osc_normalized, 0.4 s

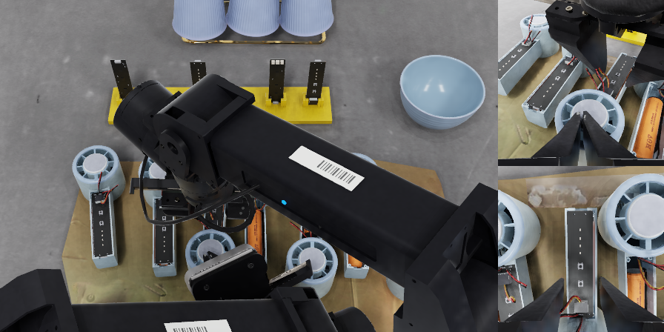R 369 46 57, 27 -2 -96, -5 -100 1, 27. L 288 45 68, 80 44 -41, 48 -88 0, 0. Camera 2 -1 700, 55 1 -83, 1 -100 0

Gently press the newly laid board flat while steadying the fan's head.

[0.014, -0.002, 0.053, 0.000, 0.001, 0.000, 0.41, 0.001, -0.001, 0.000, -0.007, 0.000, 0.000, 1.00]
